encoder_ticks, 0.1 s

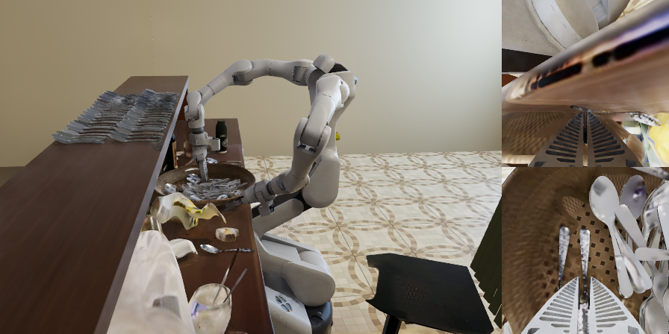R joints 12 -32 -128 -65 -7 51 50, 504 -208 24, -10 2 -99, 15 99 1, 17. L joints 6 67 152 -126 128 25 -38, 407 76 19, 68 -53 -50, 61 79 0, 2. Camera 488 1785 814, -10 -93 -34, -99 10 0
2183,1679,587,1305,1964,2626,2615,17,2117,2810,3778,613,3506,2335,1611,2

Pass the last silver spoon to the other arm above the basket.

2184,1680,586,1300,1965,2617,2623,19,2113,2822,3785,611,3508,2338,1615,2
